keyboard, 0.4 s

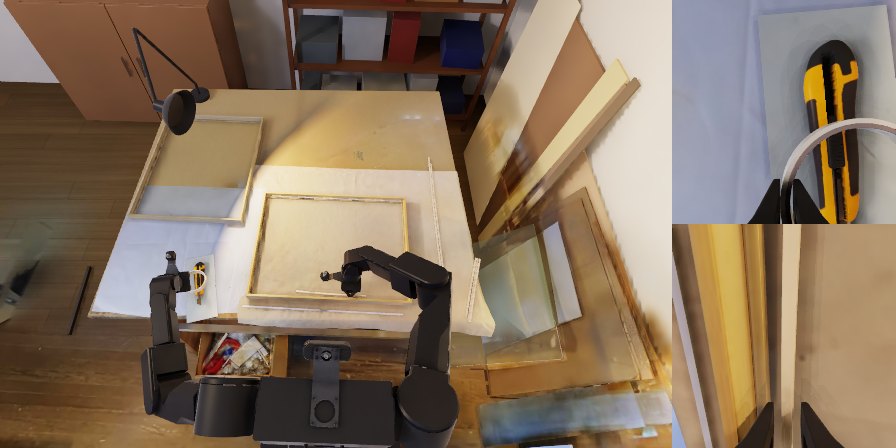R 59 1306 528, -1 97 -25, 5 25 97, 13. L -531 1258 551, -5 88 47, 99 -2 14, 6. Camera 1330, 0 85 53, 100 -1 0

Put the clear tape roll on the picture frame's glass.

R> d3 r16 w4 L> d55 f2 w11 e4 x6
